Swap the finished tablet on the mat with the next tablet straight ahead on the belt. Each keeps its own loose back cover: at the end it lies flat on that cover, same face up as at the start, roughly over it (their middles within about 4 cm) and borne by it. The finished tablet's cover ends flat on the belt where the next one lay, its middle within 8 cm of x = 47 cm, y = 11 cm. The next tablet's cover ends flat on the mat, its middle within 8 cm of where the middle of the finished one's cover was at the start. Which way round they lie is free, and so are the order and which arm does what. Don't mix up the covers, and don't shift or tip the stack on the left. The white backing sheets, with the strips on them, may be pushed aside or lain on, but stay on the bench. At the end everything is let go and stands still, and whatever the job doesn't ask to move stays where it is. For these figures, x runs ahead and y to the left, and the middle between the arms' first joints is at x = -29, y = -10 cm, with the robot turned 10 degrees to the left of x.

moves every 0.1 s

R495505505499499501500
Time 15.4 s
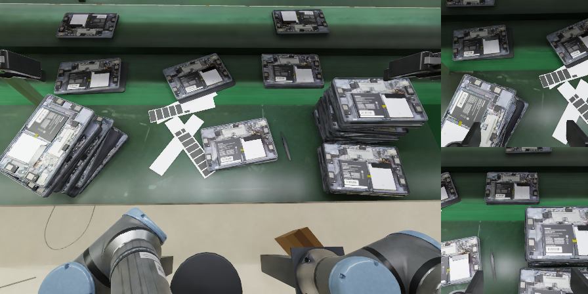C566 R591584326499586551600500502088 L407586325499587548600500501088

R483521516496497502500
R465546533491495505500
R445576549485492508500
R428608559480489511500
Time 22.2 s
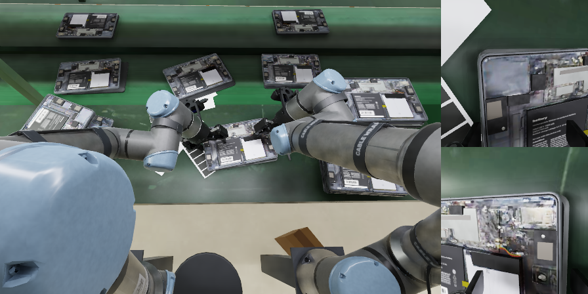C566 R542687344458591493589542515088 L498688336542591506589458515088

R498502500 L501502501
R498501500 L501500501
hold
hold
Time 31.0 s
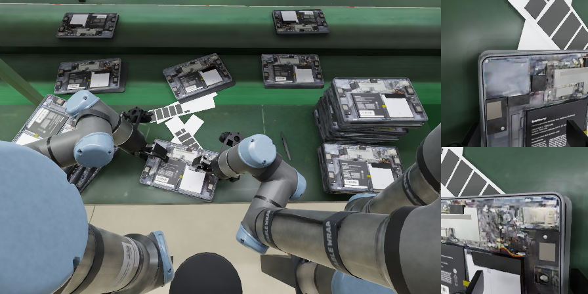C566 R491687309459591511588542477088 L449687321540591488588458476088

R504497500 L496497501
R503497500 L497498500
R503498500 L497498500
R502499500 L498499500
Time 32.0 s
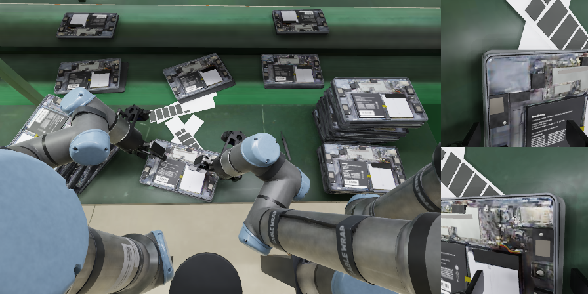C566 R493683309460591511588542476088 L447684322541591488588458476088

R503474500 L496474501
R502484500 L498484500
R500491500 L499492500
R500496500 L500496500
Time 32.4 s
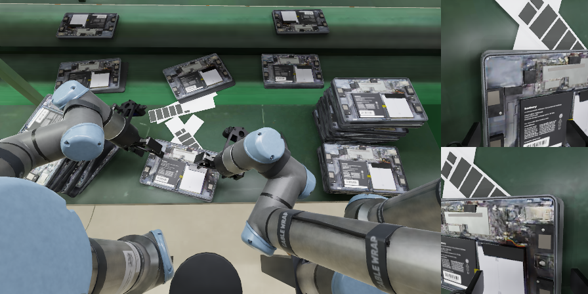C566 R494678309459591511588542476088 L447679322541591488588458476088

R499498500
hold
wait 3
R498500502
R495500507
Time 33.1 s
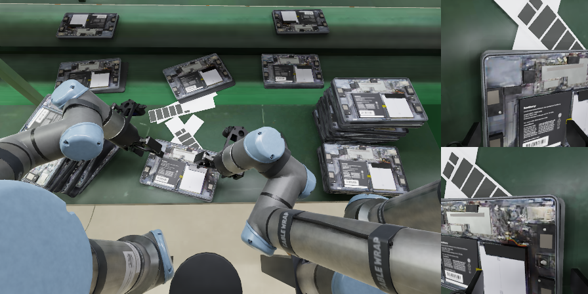C566 R493678309459591511588542476088 L447678322540591489588458476088

R489499515500498499500
R483498525500496497500
R476498537501494496500
R470497548501492495500
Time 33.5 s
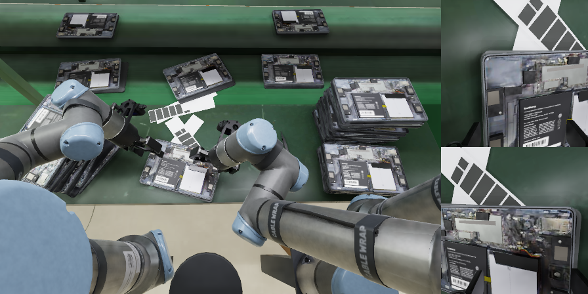C566 R489677314461591511589541479088 L447678322540591489588458476088

R465496560501490495500
R463496572501488494500
R463496583501487494500
R465497592501486494500
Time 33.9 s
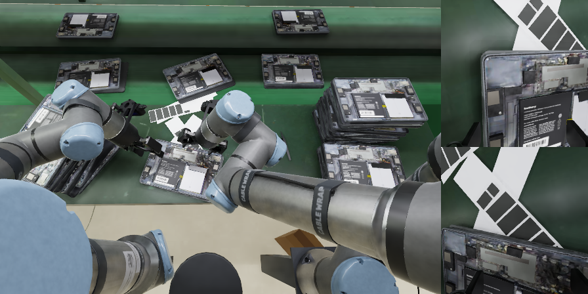C566 R480676330464593508592537488088 L447678322540591489588458476088

R468497601500485494500
R474498608500484494500
R481499614499483494500
R489500618499482495500
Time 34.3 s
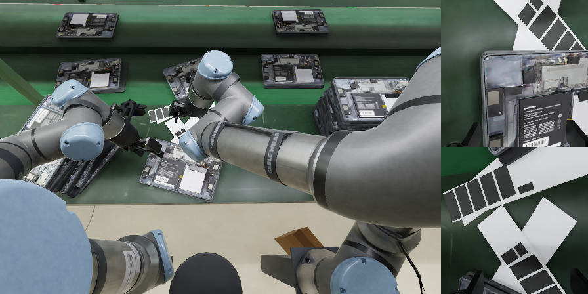C566 R473675356468595504595532500088 L447678322540591489588458476088

R499502619499482496500
R508503619498482497500
R518504617498482498500
R527506613498482499500
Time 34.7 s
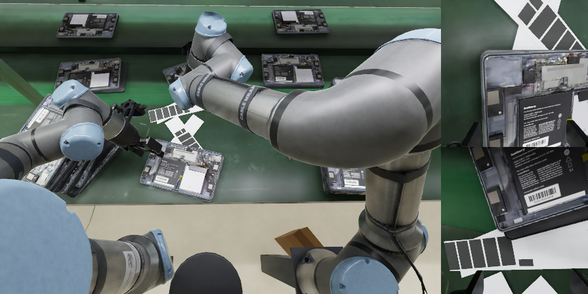C566 R474675384471596498594529514088 L447678322540591488588458476088

R535507607498483500500
R542508599498483501500
R547508590497484501500
R550508581497486502500
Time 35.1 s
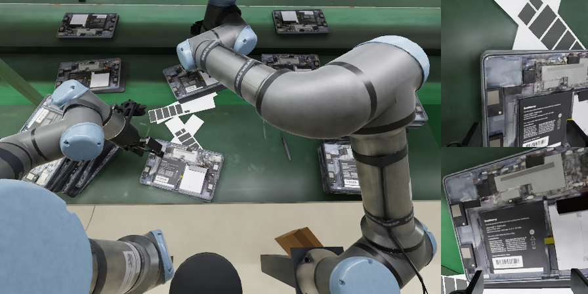C566 R483677409471595492591530527088 L447678322541591488588458476088

R551508571498487502500
R550508560498488503500
R547508550498490503500
R542508540499491503500
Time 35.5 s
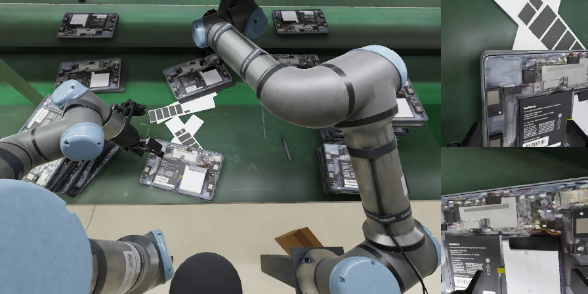C566 R494678424470595488588532536088 L447678322541591488588458476088

R535507531499493502500
R526506521499495502500
R517504513499497501500
R511503507
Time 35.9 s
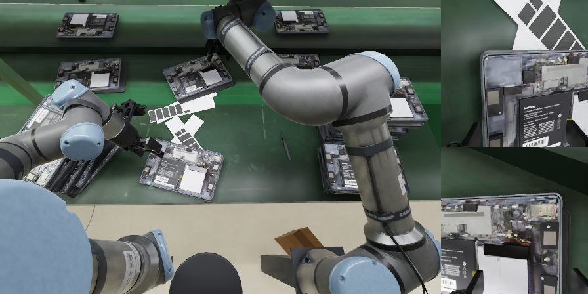C566 R501679430469594486585534540088 L447678322541591488588458476088

R506502504
R504502502
R503502501
R502502500
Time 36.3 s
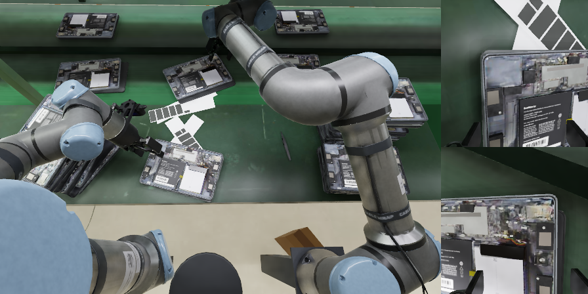C566 R502680431469594485585534540088 L447678322540591488588458476088

R502502500
hold
L499500504
L498498516500497500500
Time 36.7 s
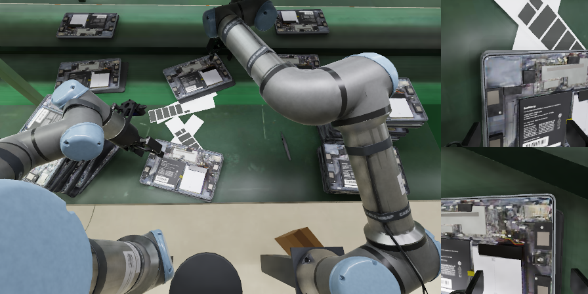C566 R502680431469594485585534540088 L447678322540591489588458476088

L496496534500493501500
L494494557500488503500
L494492579500483504500
L495492599501478504500
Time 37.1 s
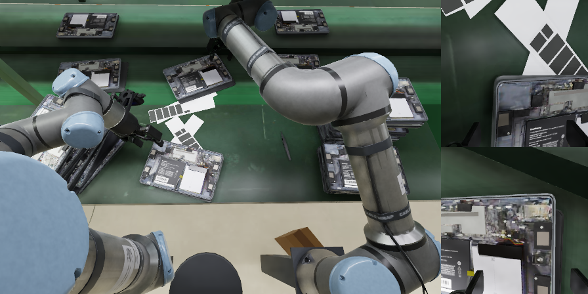C566 R502680431469594485585534540088 L445677333539592492590460484088

L499493615501474504500
L504495627501472503500
L510498634501470501500
L510499604501477500500
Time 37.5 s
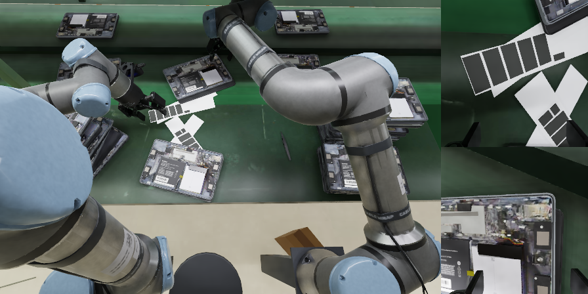C566 R502680431469594485585534540088 L446675362537593501593463504088

L516502604501477499500
L521505602501477498500
L526507605501476497500
L529509603501476496500
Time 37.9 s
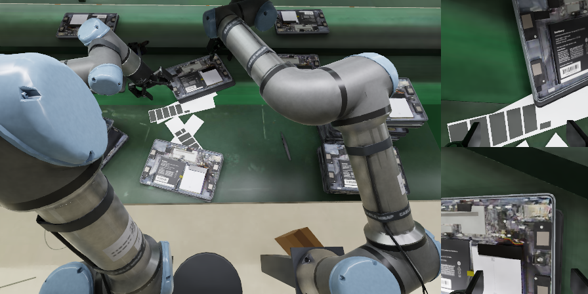C566 R502680431469594485585534540088 L450676387537592510590461522088

L530510593501478496500
L528510577501481496500
L523508557501486497500
L516506536500491498500
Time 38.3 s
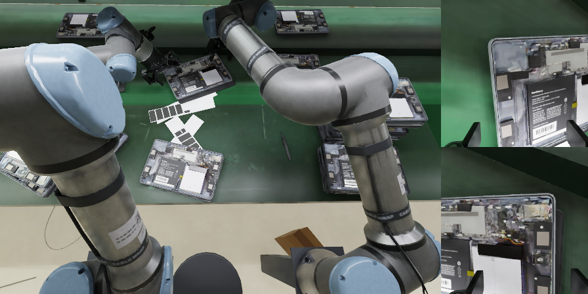C566 R502680431469594485585534540088 L456678406538591517584459536088

L510504521500495499500
L506503511
L503502505
L502502503
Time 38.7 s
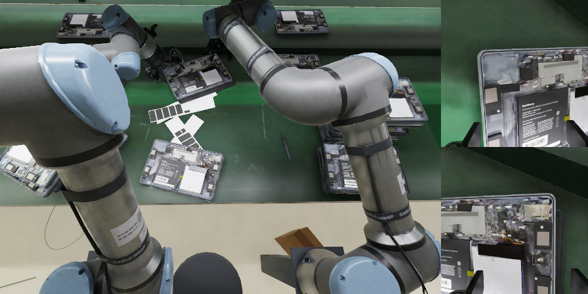C566 R502680431469594485585534540088 L458679410538591518582458538088

L501501501
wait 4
R499505500 L500506500
R498511499 L501512501
R497517499 L502517501
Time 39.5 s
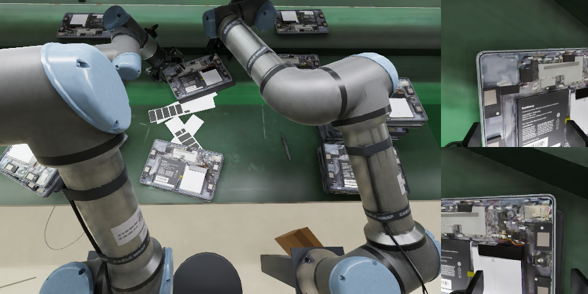C566 R502680431469594485585534540088 L459680411538591518582458538088

R497523498 L502521501
R497526497 L503523500
R497527497 L503523500
R497526497 L502522500
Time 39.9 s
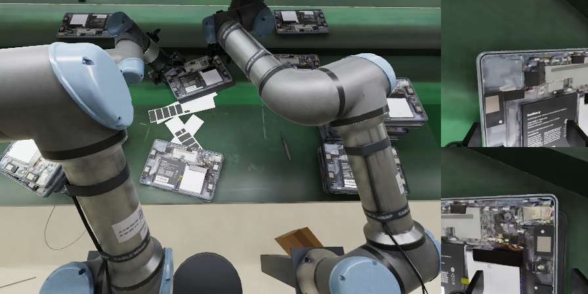C566 R501685431469594486585534540088 L459685411538591518582458538088

R498521497 L502517499
R497517497 L502513500
R497513497 L503509500
R497510497 L503506500
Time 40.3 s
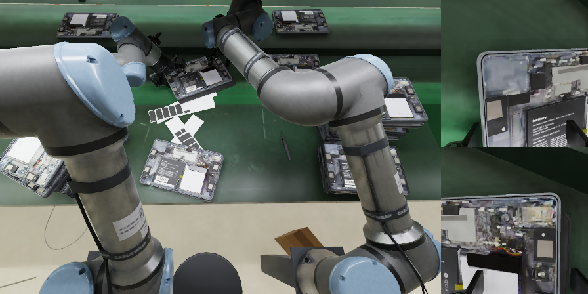C566 R500688430469594486585534540088 L460688411538591518582458538088

R498508498 L503504500
R499507498 L502502500
R499506498
R500505498
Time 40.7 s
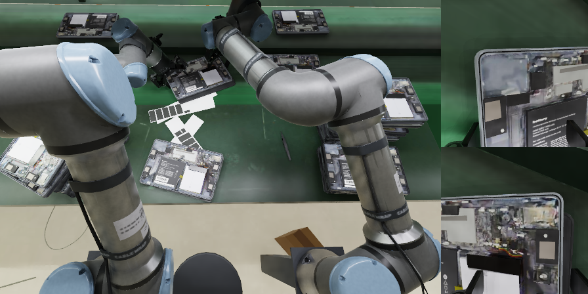C566 R500689430469594485585534540088 L460689411538591518582458538088

R500504499
R499503499 L503500501
R499502499 L506500503
L507500504
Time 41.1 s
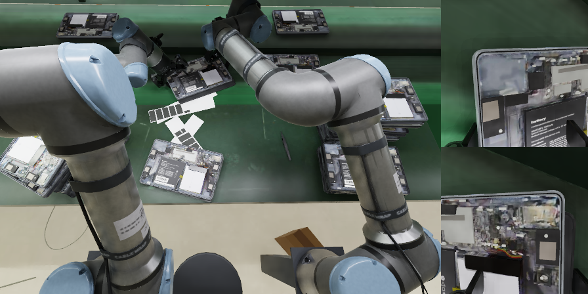C566 R500690430469594485585534540088 L461689412538591518582458538088

R498499499 L507499504
R497499499 L507498503
R497497498 L506497502
R496496498 L506496502
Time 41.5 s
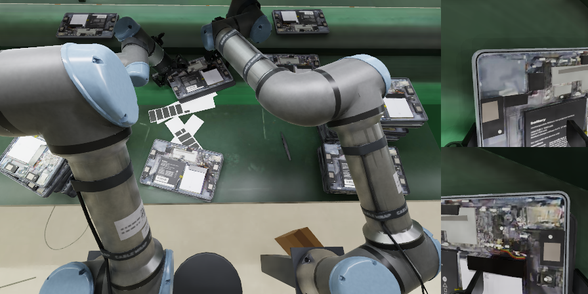C566 R500690430469594485585534540088 L462689412537591518582459539088

R496495497 L506495501
R495493497 L505493501
R495490497 L505491501
R495487497 L505488501
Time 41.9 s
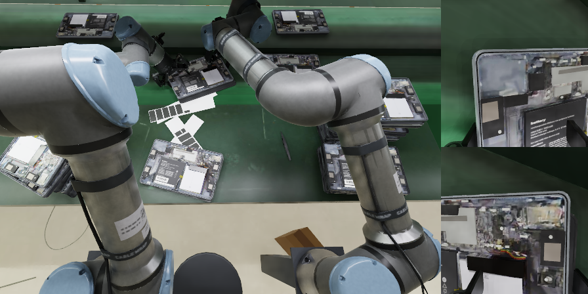C566 R500690430470594485585534539088 L462689412537591517582459539088

R494481498 L504482501
R494476499 L504478502
R494478499 L504480501
R494482499 L504484501
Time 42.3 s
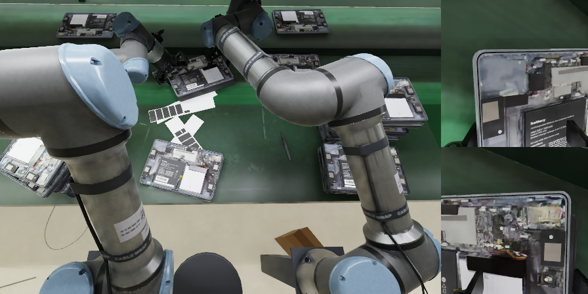C566 R500687429470594485586534539088 L462685412537591517582459539088

R494486499 L504489501
R494489499 L504492501
R494491499 L504494501
R494492499 L504494501
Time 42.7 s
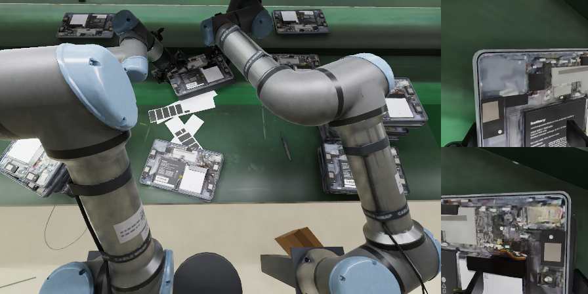C566 R500686429470594485586534539088 L462684412537591517582459539088

R494492499 L504495501
R494492499 L504495501
R497492494501501501500 L507495498501502499500
R500492489501502501500 L509495494501503499500
R503493484501504501500 L511495491501504499500
R505493480500504501500 L513496488501505499500
R506493479500505501500 L514496486501506499500
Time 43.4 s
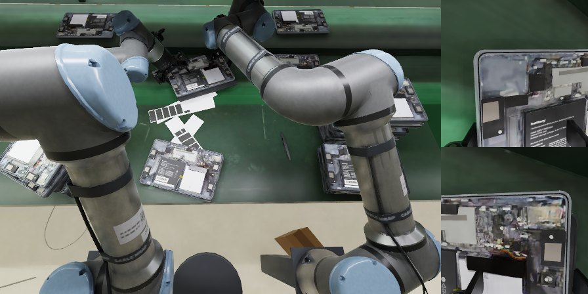C566 R502686426470594486587533537088 L463684411537591517583459537088

R507493478500505501500 L515496486501506499500
R507493478500505501500 L516496485501507499500
R507493479501505501500 L515496486500506498500
R507493479501505501500 L515496486500506498500
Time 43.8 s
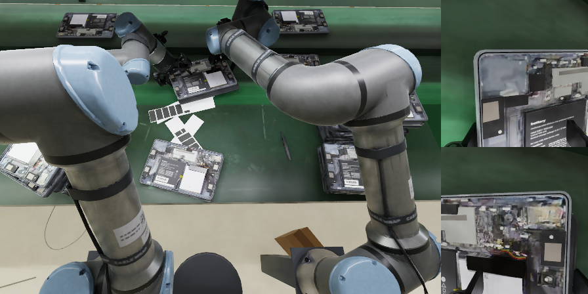C566 R505686421469594487588533533088 L465684407538591515585459533088

R507493479501505501500 L515496486500506498500
R507493478501505502500 L516496485500506499500
R507493478500505502500 L516496485501506499500
R507493478500505502500 L516496485501507499500
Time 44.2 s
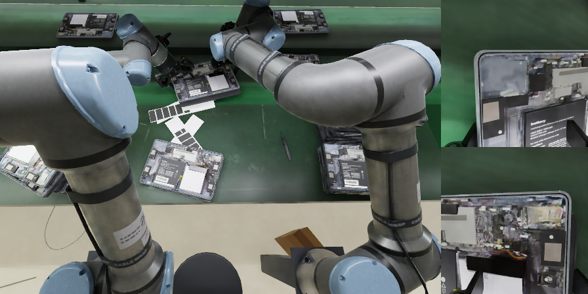C566 R507686416469594489590533529088 L468684404539591513586459530088

R507493478500505501500 L516496485501507499500
R507493478500505501500 L516496485501507499500
R507493478500505501500 L516496485500506499500
R505494483501504501500 L514496488500505498500
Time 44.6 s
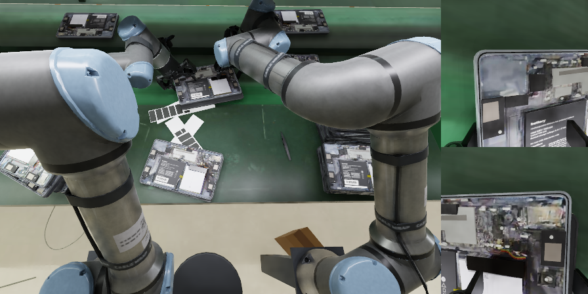C566 R510685411468594490591533525088 L470684401539591511588459525088

R505494483501504501500 L514496488500505498500
R505494483501504502500 L514496487500505498500
R506493481501504502500 L515497486500506499500
R507493480501505502500 L515497485501506499500
